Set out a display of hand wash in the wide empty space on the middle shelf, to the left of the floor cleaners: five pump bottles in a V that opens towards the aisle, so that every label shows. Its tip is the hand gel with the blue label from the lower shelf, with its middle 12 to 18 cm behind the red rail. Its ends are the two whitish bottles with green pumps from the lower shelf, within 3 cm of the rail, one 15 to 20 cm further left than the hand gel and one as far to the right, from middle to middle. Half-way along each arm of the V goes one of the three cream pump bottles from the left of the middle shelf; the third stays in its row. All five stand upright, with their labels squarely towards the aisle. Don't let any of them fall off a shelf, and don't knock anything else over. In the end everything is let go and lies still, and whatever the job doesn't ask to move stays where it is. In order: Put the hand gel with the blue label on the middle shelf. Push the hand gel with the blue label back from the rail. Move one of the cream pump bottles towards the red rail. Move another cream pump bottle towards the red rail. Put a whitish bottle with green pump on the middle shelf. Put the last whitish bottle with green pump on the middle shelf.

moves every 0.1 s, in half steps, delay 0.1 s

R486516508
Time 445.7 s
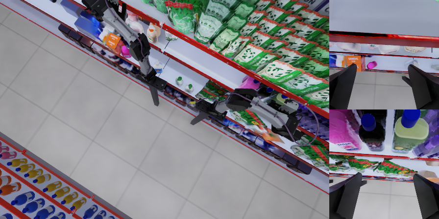C581 R652763292540556573588499453087 L440742432538556573589500454087

R474534515496502502500
R438562537496502505494
R413570553494502506494
R397576566494502506493
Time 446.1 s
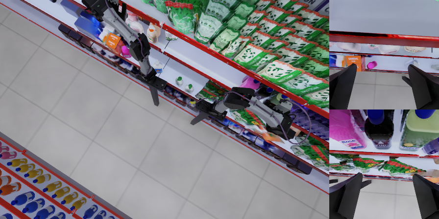C581 R643773297537557573588505452081 L440742432538556573589500454087

R397576570493500508500
R404574574492498511494
R409570575493496513500
R414558580491490512494
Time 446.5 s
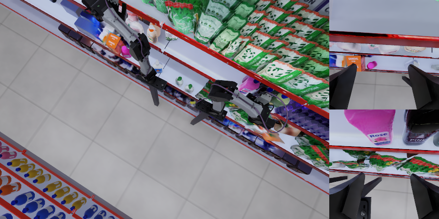C581 R625786310531561573589509455075 L440742432538556573589500454087

R416550583488486511500
R422536582488478507500
R427528579489476504500
R436524570490476503500
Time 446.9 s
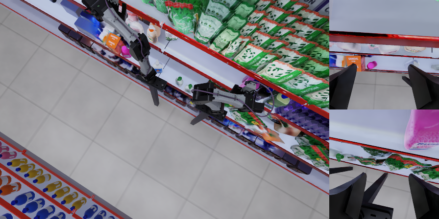C581 R609793325515567573595509472071 L440742432538556573589500454087

R438526566489476501500
R442526560490476499500
R444528556494476497500
R448528551496478493500
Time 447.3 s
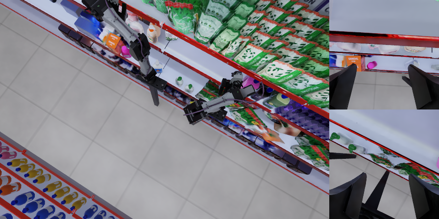C581 R595797336496571571600509497071 L440742432538556573589500454087

R450526550500480491500
R448522554503480489500
R446518560508480489500
R439514568512480489500
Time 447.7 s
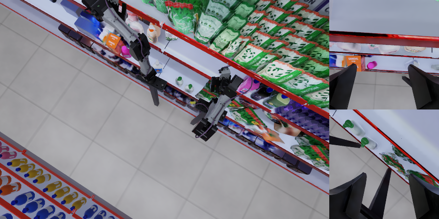C581 R581804341480574565598508520071 L440742432538556573589500454087

R432510576515482490500
R417510585518482492500
R404510592523484496500
R392510598528488501500
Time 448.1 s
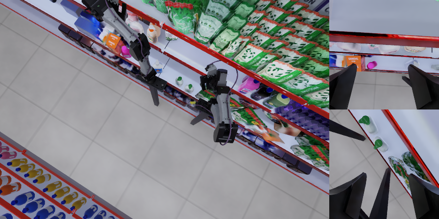C581 R564810347468576557590506543071 L440742432538556573589500454087

R383506603531490503500
R376506607534496508500
R373506609537498514500
R370502613542502518500
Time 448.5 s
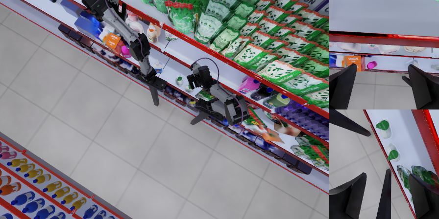C581 R547822352463579549583504555071 L440742432538556573589500454087

R364494621545504523500
R357488629549506528500
R351488632551506531500
R356494628553508535500
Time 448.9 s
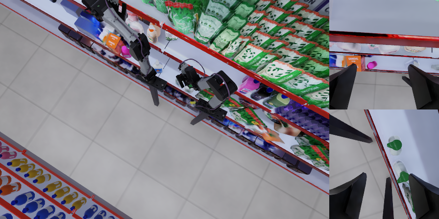C581 R529832361460574553580501559071 L440742432538556573589500454087

R357500622552508535500
R362502622554510539500
R363502624556510540500
R371500626557510542500
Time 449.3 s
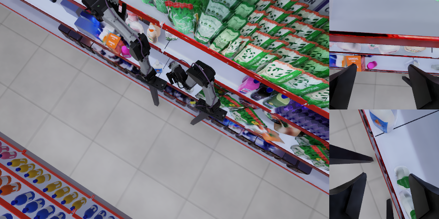C581 R511844373453562563580499560071 L440742432538556573589500454087

R381498623557510542500
R393494625557512542500
R404494624557512542500
R426490602548510533500
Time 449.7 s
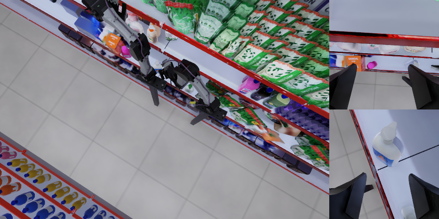C581 R494854389447541574581499558071 L440742432538556573589500454087

R449488581537508525500
R473472551529508519500
R485464536522508515500
R495464523517506511500
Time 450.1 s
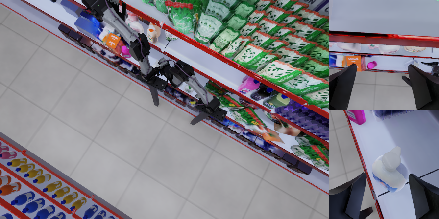C581 R488857396445530578582500557071 L440742432538556573589500454087

R498468522516506509500
R497470520514506508500
R496470518514506508500
R498474517514506508500
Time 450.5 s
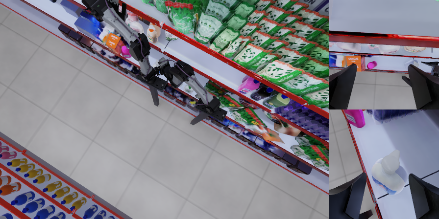C581 R488856397446528579582499557071 L440742432538556573589500454087

R499480514510504506500
R499488507506502503500
R499494503
hold
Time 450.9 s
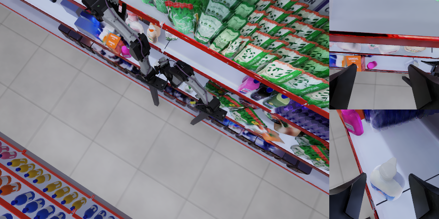C581 R488853399447522582584499555071 L440742432538556573589500454087

hold
hold
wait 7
R502514508500508500494
R505524518499516498494
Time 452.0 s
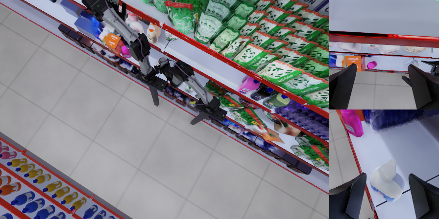C581 R487853400447521582584499555069 L440742432538556573589500454087

R500540530500524500487
R495552532500528500491
R488552525500524500490
R484548513497516499495
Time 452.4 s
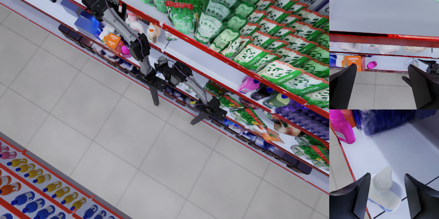C581 R485857406456516588589498545055 L440742432538556573589500454087

R495532503495510498500
R500520500493506499500
R504516495492504498500
R502516495492504498500
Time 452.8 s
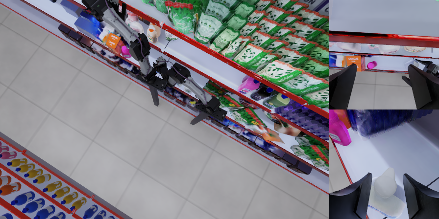C581 R484860407459515590591498542052 L440742432538556573589500454087

R502514495492502498465
R500512496495502498465
R499510494495502498478
R500508496495502498488
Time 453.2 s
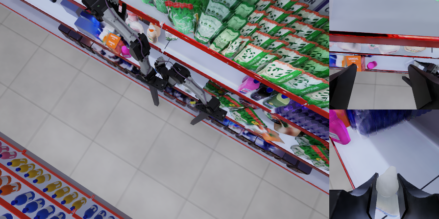C581 R484860407459517590591498541030 L440742432538556573589500454087

R500508496496502500488
R501508497497500499488
R498490496
R497472495499496498490
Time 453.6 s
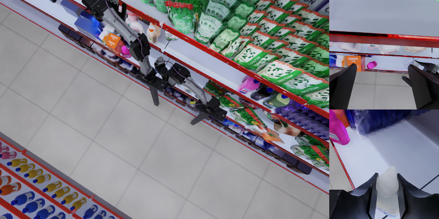C581 R484860407460517590591499541030 L440742432538556573589500454087

R499464487502488492490
R502456478507478487490
R503442464509466484490
R506426453510458481490
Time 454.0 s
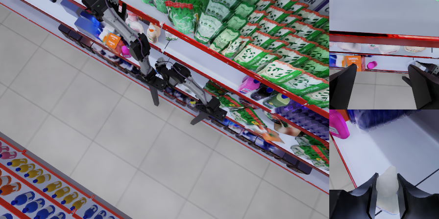C581 R487861402457523587589495545030 L440742432538556573589500454087

R501406444508458486490
R494386448507460496490
R488360466510470510490
R476336477511474524490
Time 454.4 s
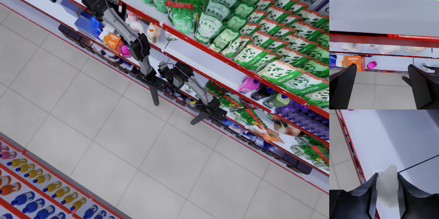C581 R495860391452538579582487556030 L440742432538556573589500454087

R468306488517482534490
R467288491520488539490
R480272497527500540490
R489266501533510539490
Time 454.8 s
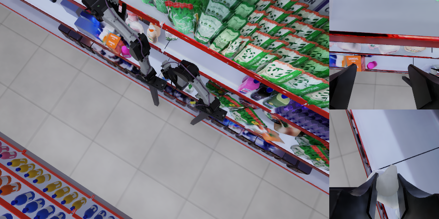C581 R500845383448542574580493560030 L440742432538556573589500454087

R498264501536518537490
R508268502540524535490
R519272501542528534490
R528278501543532533490
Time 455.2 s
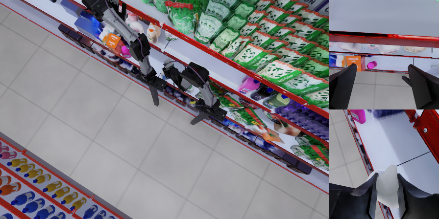C581 R502822378452534581584494553030 L440742432538556573589500454087

R535280497543534533490
R541282496545534532490
R546288497543534533490
R554294498543534533490
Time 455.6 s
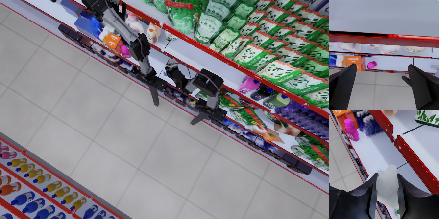C581 R507801374461521590591493541030 L440742432538556573589500454087

R564308504543534529490
R575318507542534527490
R590338519541536521490
R601352526540538519490
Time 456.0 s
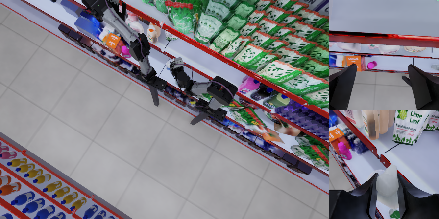C581 R516783374473509596596494527030 L440742432538556573589500454087

R592376529535534517490
R584392531531530519490
R556406522529520519490
R539416513526512518490
